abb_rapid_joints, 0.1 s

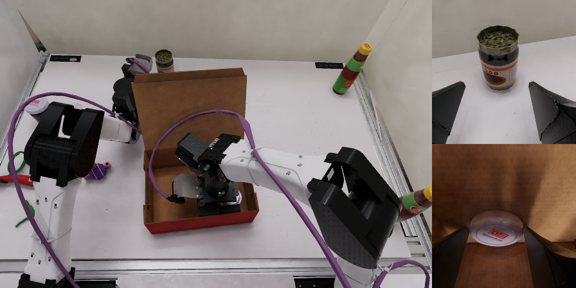R joints 50 114 79 -54 0 -45, 236 -60 15, 0 -1 -100, 100 9 0, 71. L joints -13 142 82 62 3 -1, 631 160 64, 96 -26 3, -27 -96 1, 86. Camera -1 5 702, 51 -4 -86, -2 -100 4
T_ROB_R: MoveAbsJ [50.5,114.5,79.0,-54.3,0.1,-44.5], vmax, fine, tool0;
T_ROB_R: g_MoveTo 71.1;
T_ROB_L: MoveAbsJ [-12.6,142.1,81.9,62.0,3.2,-1.0], vmax, fine, tool0;
T_ROB_L: g_MoveTo 86.2;

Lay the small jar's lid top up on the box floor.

T_ROB_R: MoveAbsJ [50.1,112.6,82.3,-58.8,-0.3,-44.6], vmax, fine, tool0;
T_ROB_R: g_MoveTo 77.4;
T_ROB_L: g_MoveTo 86.5;
